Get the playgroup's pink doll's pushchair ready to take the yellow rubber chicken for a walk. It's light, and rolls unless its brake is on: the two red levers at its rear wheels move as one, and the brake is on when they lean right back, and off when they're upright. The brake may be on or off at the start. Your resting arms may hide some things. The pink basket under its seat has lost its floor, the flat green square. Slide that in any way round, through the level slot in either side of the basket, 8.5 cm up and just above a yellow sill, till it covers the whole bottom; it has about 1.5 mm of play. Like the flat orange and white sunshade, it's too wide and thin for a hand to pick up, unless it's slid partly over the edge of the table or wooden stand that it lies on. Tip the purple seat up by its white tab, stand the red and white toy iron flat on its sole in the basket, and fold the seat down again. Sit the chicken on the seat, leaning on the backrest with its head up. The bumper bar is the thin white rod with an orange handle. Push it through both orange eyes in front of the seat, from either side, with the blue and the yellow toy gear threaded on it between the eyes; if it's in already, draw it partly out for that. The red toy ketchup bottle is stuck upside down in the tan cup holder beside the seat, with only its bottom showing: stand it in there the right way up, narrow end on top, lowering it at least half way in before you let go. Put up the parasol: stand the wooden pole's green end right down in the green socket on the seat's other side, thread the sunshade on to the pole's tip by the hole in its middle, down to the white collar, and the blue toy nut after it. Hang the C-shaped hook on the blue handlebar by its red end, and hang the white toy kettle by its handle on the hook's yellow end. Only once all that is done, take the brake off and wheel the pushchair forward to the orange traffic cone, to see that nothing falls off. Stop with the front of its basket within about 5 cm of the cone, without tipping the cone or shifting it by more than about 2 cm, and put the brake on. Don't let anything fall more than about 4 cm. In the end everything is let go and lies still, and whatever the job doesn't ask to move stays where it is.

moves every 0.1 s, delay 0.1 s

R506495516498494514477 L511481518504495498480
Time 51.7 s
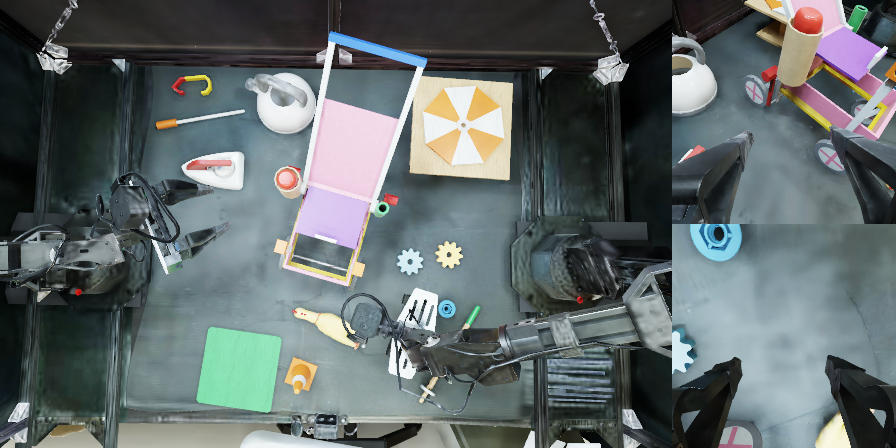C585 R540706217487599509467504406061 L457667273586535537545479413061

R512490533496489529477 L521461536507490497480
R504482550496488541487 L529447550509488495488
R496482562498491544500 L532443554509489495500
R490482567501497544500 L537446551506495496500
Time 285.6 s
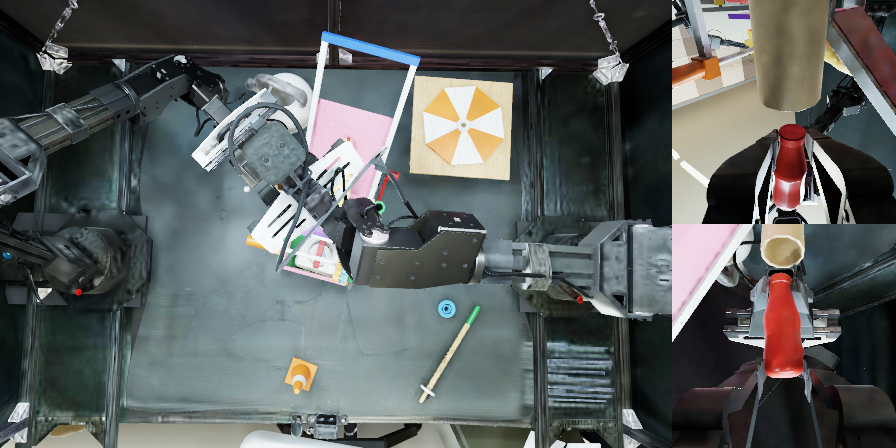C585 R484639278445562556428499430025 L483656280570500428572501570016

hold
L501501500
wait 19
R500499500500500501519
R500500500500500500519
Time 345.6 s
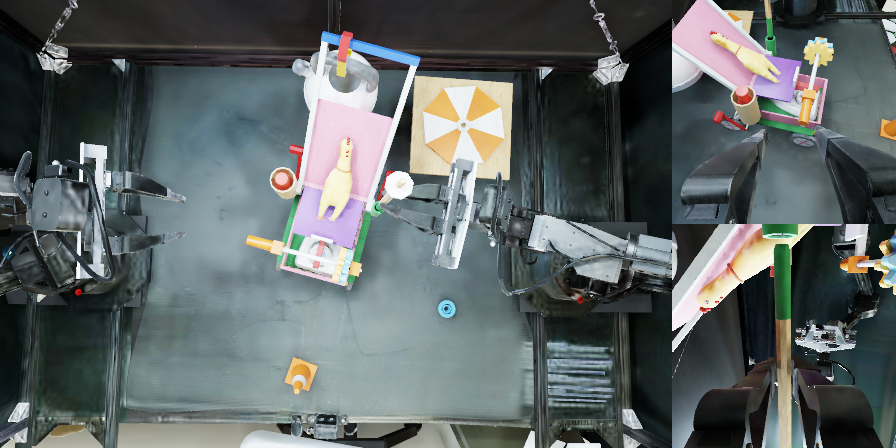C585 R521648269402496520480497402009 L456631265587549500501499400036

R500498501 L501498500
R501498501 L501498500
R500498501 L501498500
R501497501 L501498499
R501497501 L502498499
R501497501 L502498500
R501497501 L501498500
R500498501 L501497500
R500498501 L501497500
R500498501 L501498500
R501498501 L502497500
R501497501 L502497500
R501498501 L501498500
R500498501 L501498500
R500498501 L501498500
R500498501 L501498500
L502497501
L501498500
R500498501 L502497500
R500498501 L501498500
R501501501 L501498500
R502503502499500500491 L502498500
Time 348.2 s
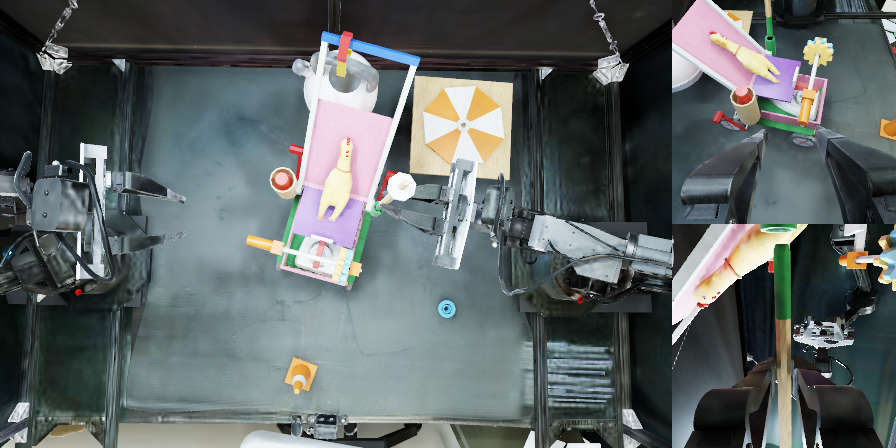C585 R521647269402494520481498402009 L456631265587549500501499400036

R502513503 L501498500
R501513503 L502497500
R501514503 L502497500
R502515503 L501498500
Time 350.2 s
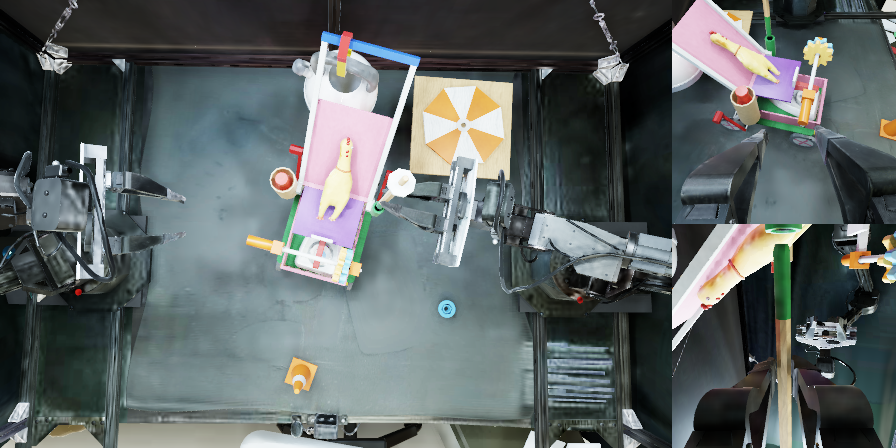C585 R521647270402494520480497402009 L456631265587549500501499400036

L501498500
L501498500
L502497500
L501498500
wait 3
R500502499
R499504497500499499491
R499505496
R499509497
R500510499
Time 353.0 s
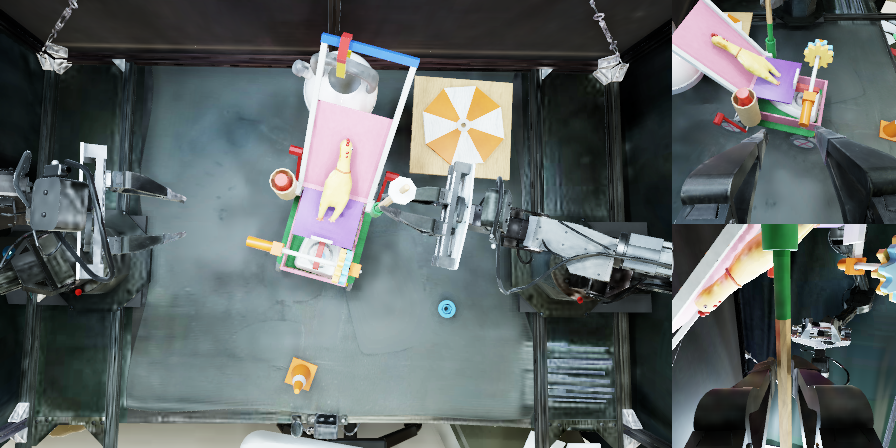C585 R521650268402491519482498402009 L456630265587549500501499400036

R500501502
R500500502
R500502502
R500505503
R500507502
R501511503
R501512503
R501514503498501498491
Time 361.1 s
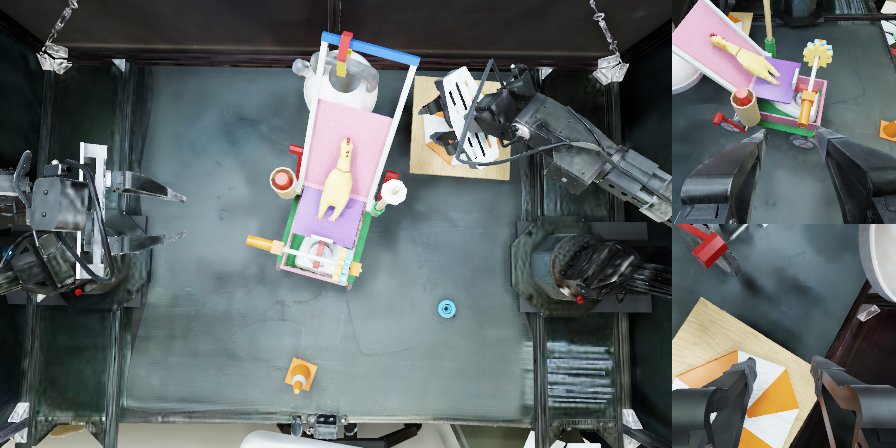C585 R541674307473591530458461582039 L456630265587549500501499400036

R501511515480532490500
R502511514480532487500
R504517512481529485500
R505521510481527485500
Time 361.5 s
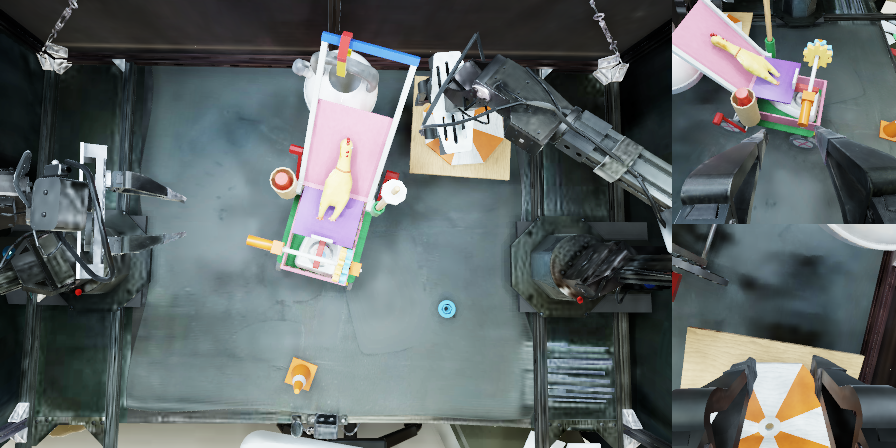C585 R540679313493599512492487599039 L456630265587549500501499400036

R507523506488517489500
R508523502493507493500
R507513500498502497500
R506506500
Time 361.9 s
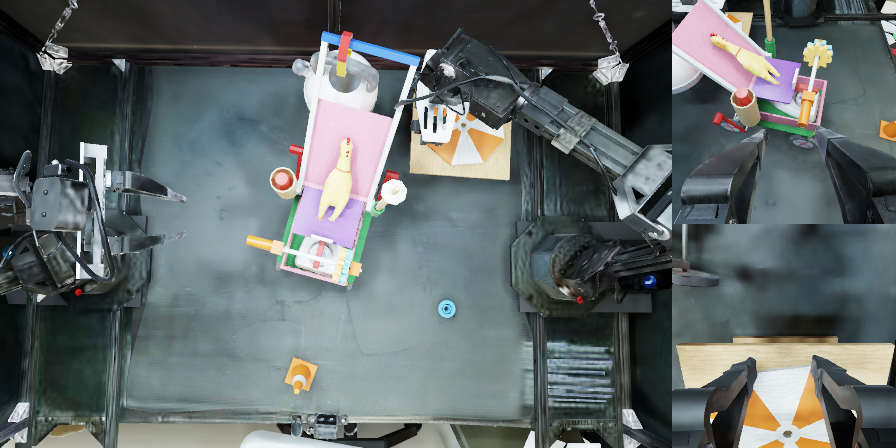C585 R540687315505600499508500600039 L456630265587549500501499400036

R505502500
R504500499
R504500499
R504499500
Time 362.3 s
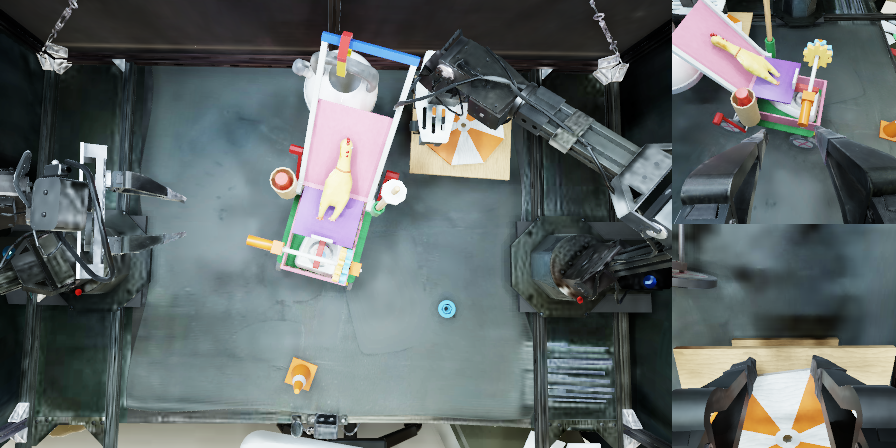C585 R540688315505600499509500600039 L456630265587549500501499400036

R504499500
R504499500
R504499500
R504499500
R503499500
R504499500
R504498500
R504499500
R504498500
R504498500
R504498501
R504498500
R504498501
R504498500
R504498500
R504499500
R504498501
R504498500
R504498500
R504499500
R504498500
R504499500
R504498500
R504501501
R504503501
R503505500
R505507501
R505509500
R506510500
R506510500
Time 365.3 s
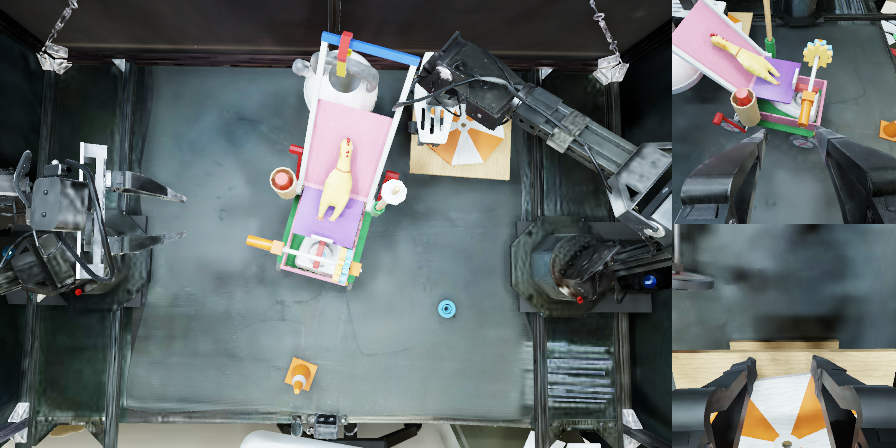C585 R540690315505600499509500600039 L456630265587549500501499400036

R505509500
R505509500
R506510500
R506508500
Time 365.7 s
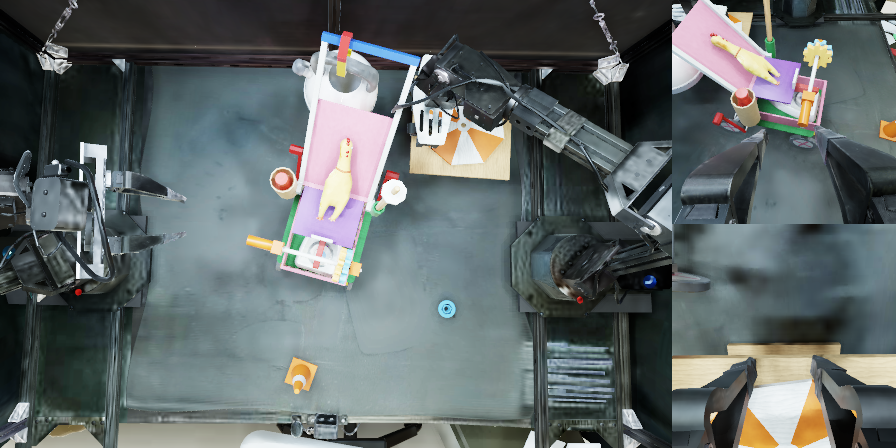C585 R540692315505600499509500600039 L456630265587549500501499400036

R500500500500500500500
R500500500
R501500500
hold
R509502499
R516503499
R525502498500500498500
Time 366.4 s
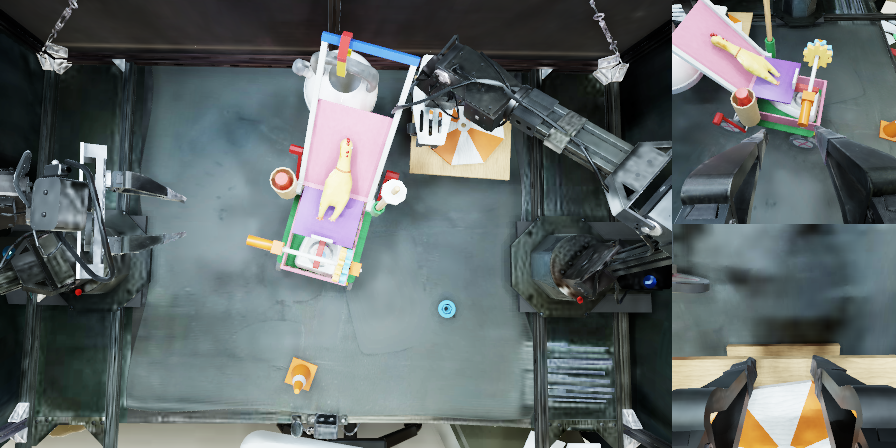C585 R540692315504600500509500600039 L456630265587549500501499400036

R533503498
R535504498
R535504498
R535504498
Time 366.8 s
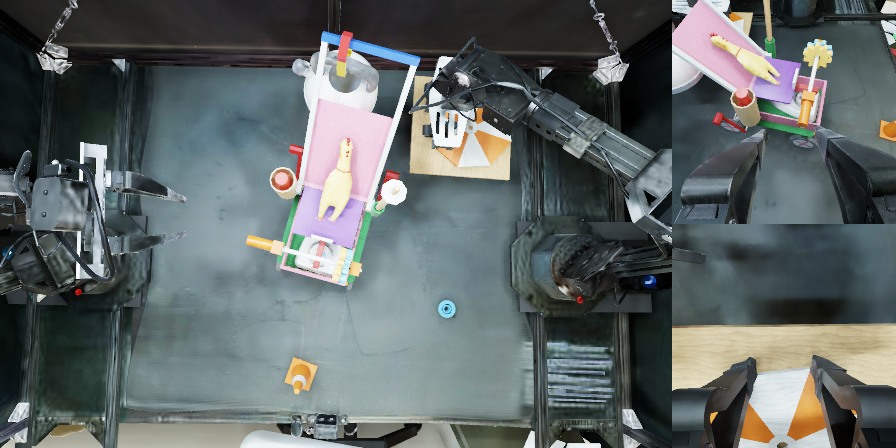C585 R547692315504600501509499600039 L456630265587549500501499400036

R536505497
R533505496
R529504497
R521504498
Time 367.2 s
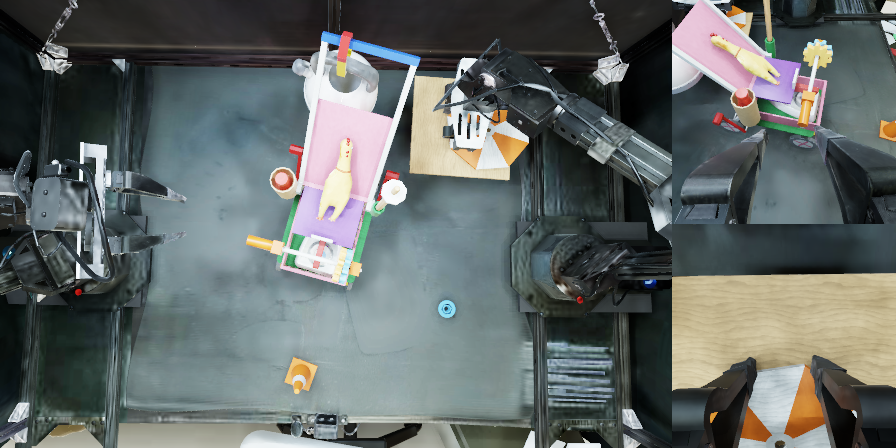C585 R556692314504600501509499600039 L456630265587549500501499400036

R514504498
R509503498
R507503499
R507503499
R507503498
R507503498
R507503499
R507503499
R507503498
R507503499
R507503498
R508503499
R507503499
R507503498
R507503499
R507503499
R507503499
R507503499
R508504499
R508504499
R507503499
R507503499
R509485498500496502500
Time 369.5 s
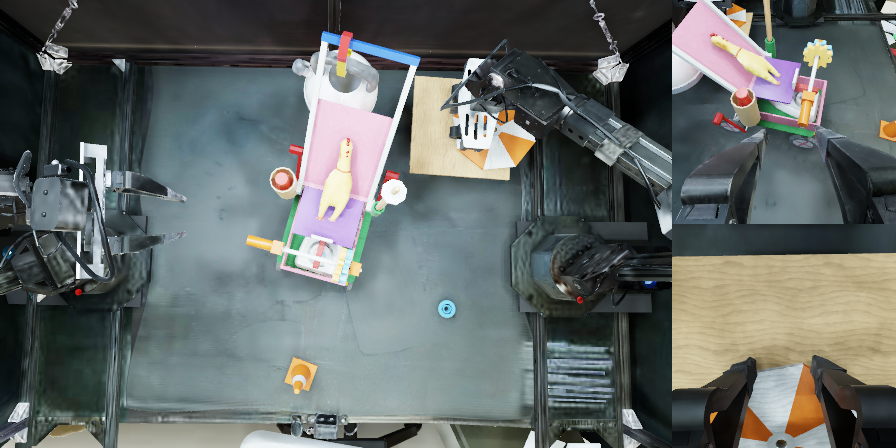C585 R558692314504600501509499600039 L456630265587549500501499400036

R511467496501492505500
R525461487502482512495
R536466478502473517495
R538480476502470519500
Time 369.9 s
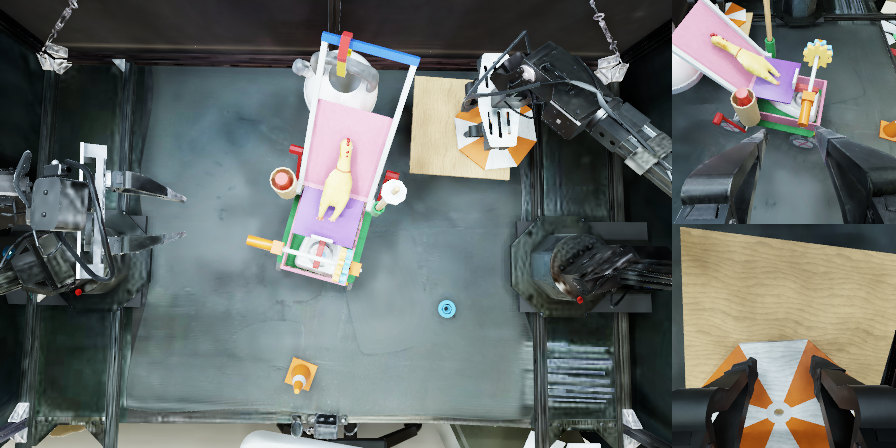C585 R564682311495600501491498600036 L456630265587549500501499400036

R533490477501469519500
R527498481501470519500
R525500485502471519500
R526499490506473520500
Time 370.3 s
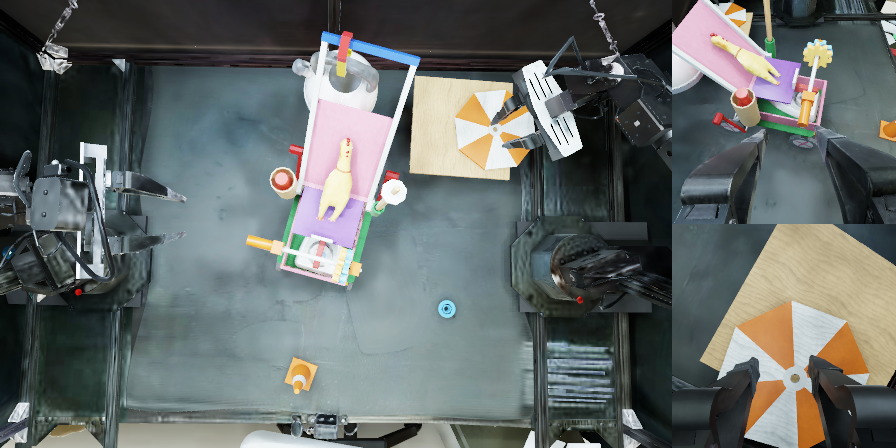C585 R576678303472596497454489588035 L456630265587549500501499400036

R527498493510475521500
R532497495516479521500
R535497496521483520500
R537500496525486517500
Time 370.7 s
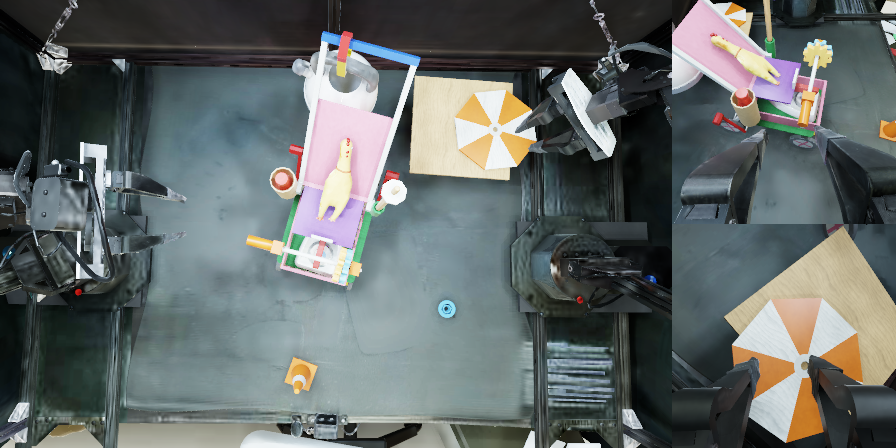C585 R588677300450586499434462565035 L456630265587549500501499400036

R536503496528488515500
R531509499527488516500
R526514502525487518500
R516520511520485525500
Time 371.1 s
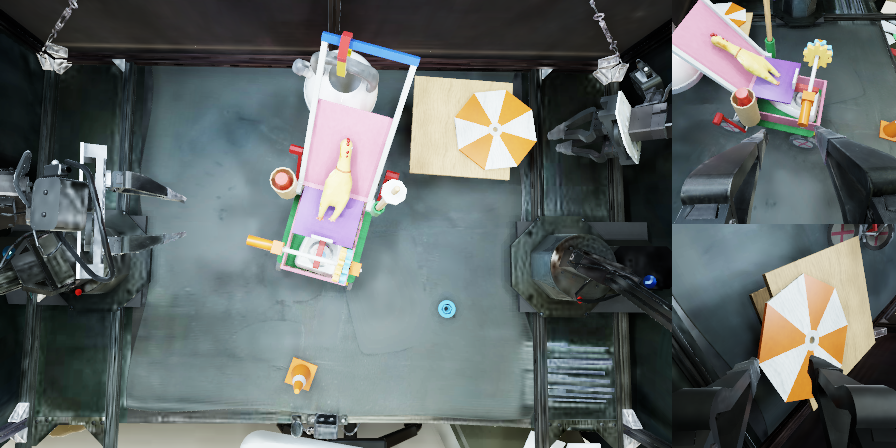C585 R602679299433573516434432533035 L456630265587549500501499400036

R508523520516484532500
R500522520510488531500
R498518520507492527500
R498510513504497516500
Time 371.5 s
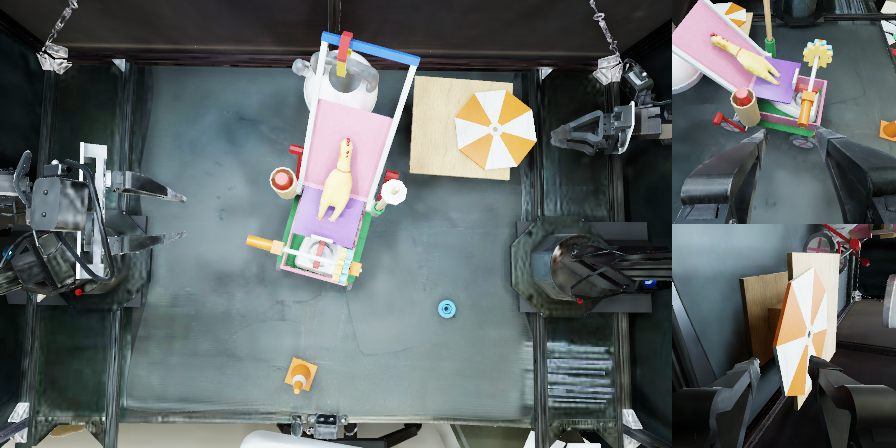C585 R606687303411543512457410509035 L456630265587549500501499400036

R499503508502500508500
R500498504502500503500
R499495503503500501500
R499496502
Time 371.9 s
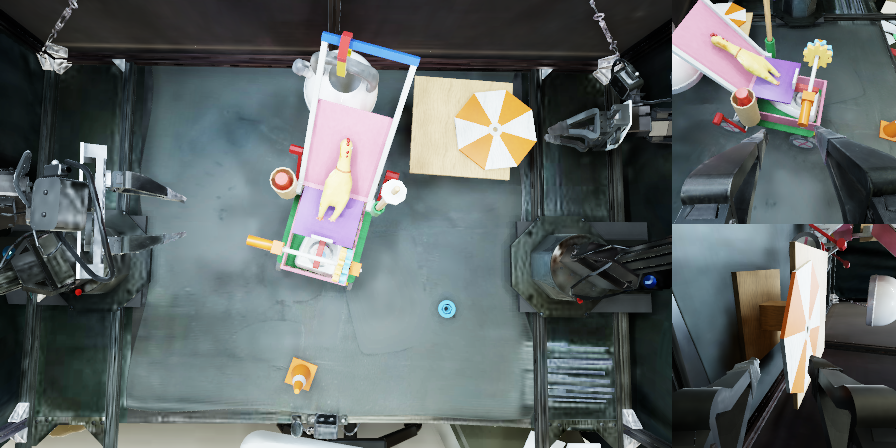C585 R605689305407535511466406507035 L456630265587549500501499400036

R499496502
R499496502
R499496502
R499496502
R499496502
R499496502
R499497501
R499498501
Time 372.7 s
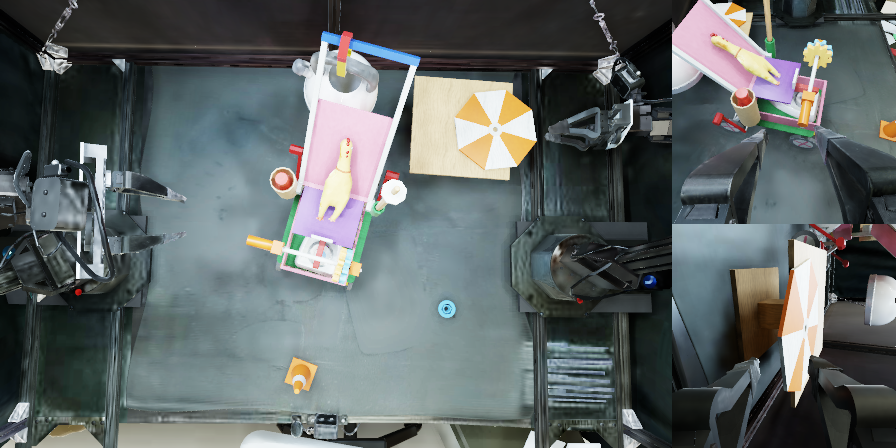C585 R605689305407534512466406506035 L456630265587549500501499400036

hold
hold
R490503500500499501500
R480507499499497502500
R473511499498497502500
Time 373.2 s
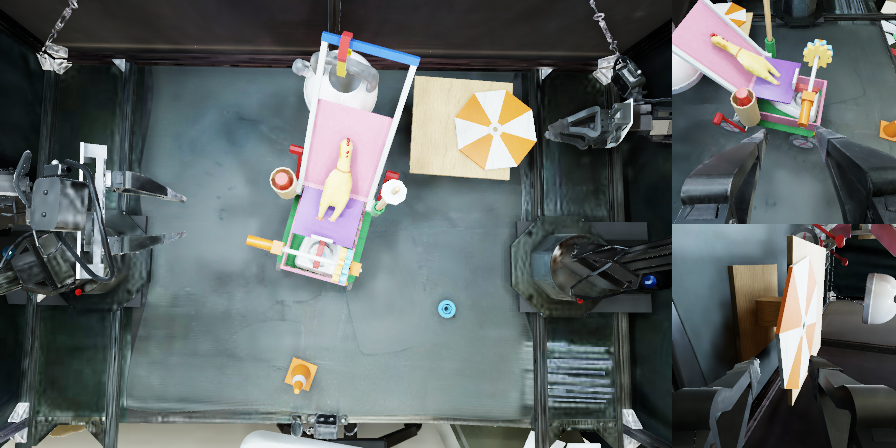C585 R604689306407534513467406504035 L456630265587549500501499400036

R469513498498498502500
R477511498
R485508498
R493498499499500500481
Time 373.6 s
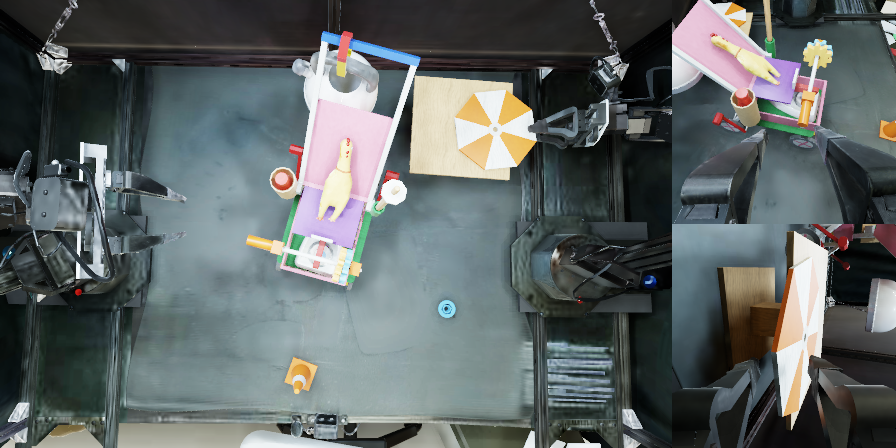C585 R597692307406533511467406503035 L456630265587549500501499400036

R496490500500500499481
R496483499499500499489
R495478500
R493477499500499500483
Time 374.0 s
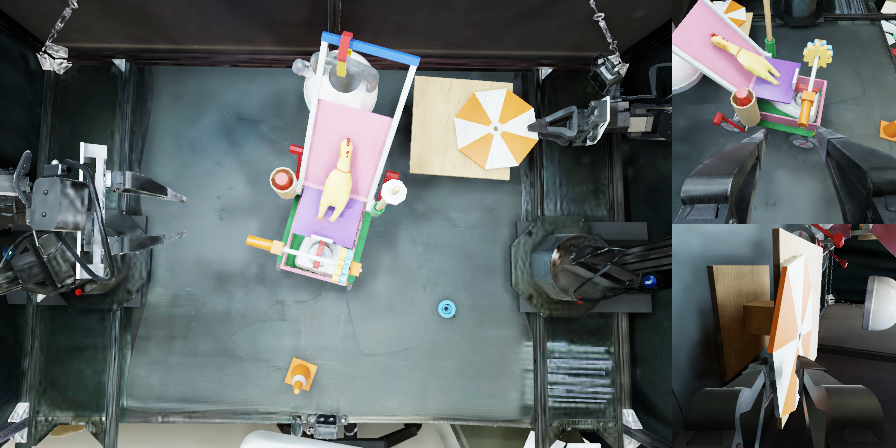C585 R596688307407534512467406504016 L456630265587549500501499400036

R493477500500499501483
R493479501500499501495
R493480501
R495487501
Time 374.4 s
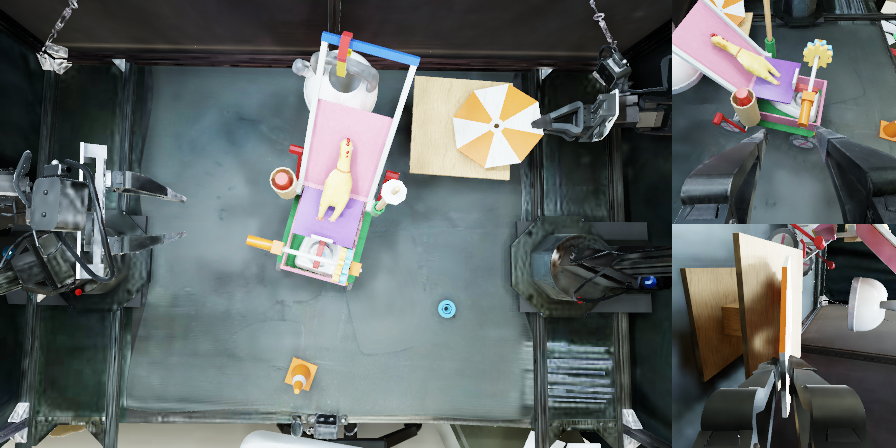C585 R594681307406533511467406504004 L456630265587549500501499400036

R497493501
R498498501
R498498501
R499499501
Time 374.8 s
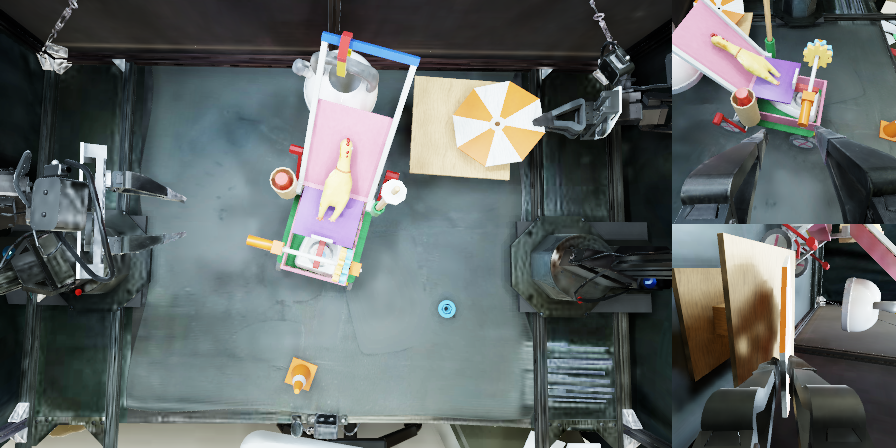C585 R593679307406533511467406504004 L456630265587549500501499400036

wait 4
R494483498501502502497
R488467494502504505497
R478451487506509511497
R469447481509514517497
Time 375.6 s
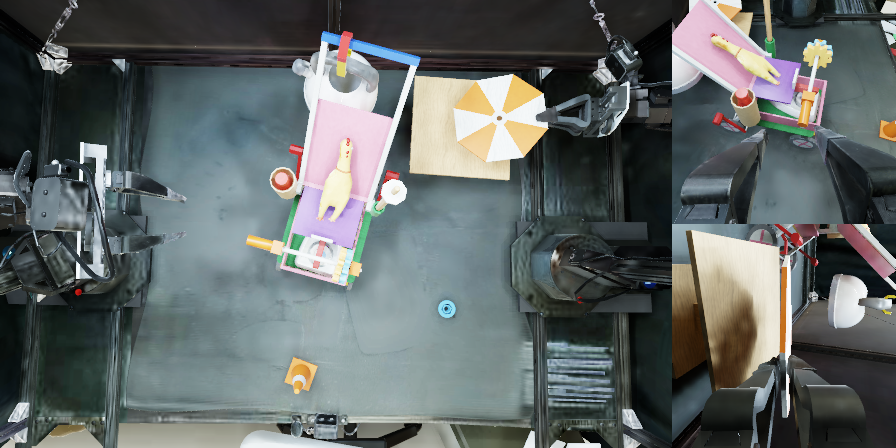C585 R591671306406529515471404502004 L456630265587549500501499400036

R465442476507515520497
R465441472502513522497
R465439470495503519497
R466438472491495515497
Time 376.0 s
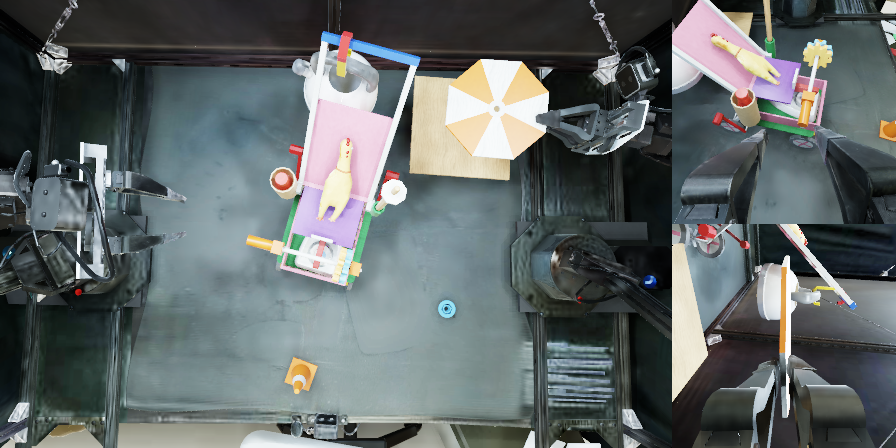C585 R579650298405507531492400499004 L456630265587549500501499400036

R462440473489485513497
R459440475491480511497
R454444474496476512497
R450447473500475513497
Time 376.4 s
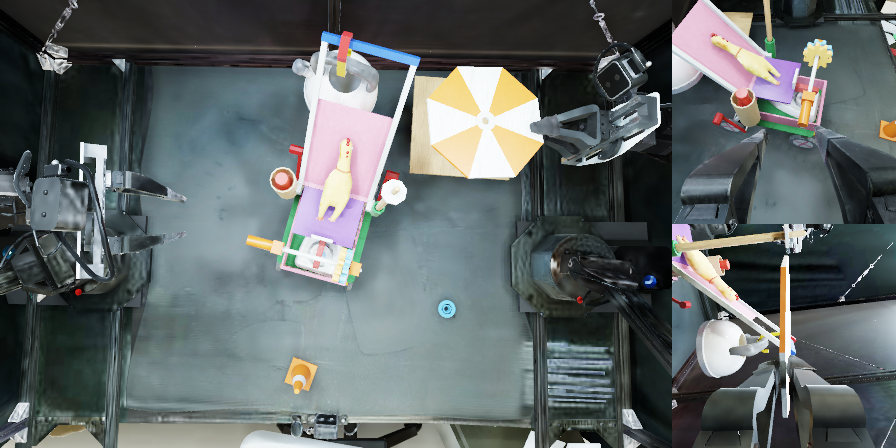C585 R566629288401495513506401511004 L456630265587549500501499400036

R445457472502478510497
R440465472503481506497
R441478473506490495497
R444488474509497485497
